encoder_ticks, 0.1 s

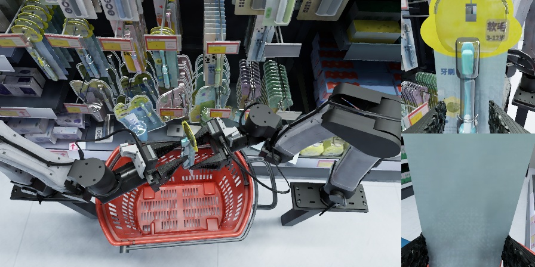R joints 65 101 27 75 -49 3, 46 -2 587, -41 91 1, 91 41 -2, 57. L joints -101 84 23 66 -42 3, 37 22 634, 50 -87 5, -87 -50 0, 38. Camera -206 -25 1222, 45 0 -90, 3 -100 2
2785,3192,2355,2907,1485,2078,57,894,3003,2307,2797,1570,2087,38

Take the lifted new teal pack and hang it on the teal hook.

2785,3192,2355,2907,1485,2078,52,897,3006,2311,2800,1577,2086,38
